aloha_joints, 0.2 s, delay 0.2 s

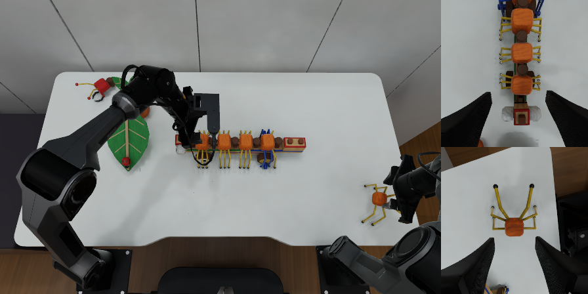R joints -46 77 -44 0 60 64, 156 -448 135, 1 1 -100, -96 28 -1, 58. L joints -29 113 -91 -15 65 65, 339 49 163, 2 -29 -96, -100 0 -2, 74. Camera -1 -1 854, 38 -1 -93, -2 -100 1
[-0.501, 1.966, -1.584, -0.257, 1.141, 1.134, 0.74, -0.796, 1.351, -0.770, -0.001, 1.055, 1.110, 0.58]

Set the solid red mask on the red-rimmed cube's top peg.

[-0.442, 1.888, -1.747, -0.237, 1.187, 0.869, 0.74, -0.796, 1.351, -0.770, -0.001, 1.055, 1.110, 0.59]
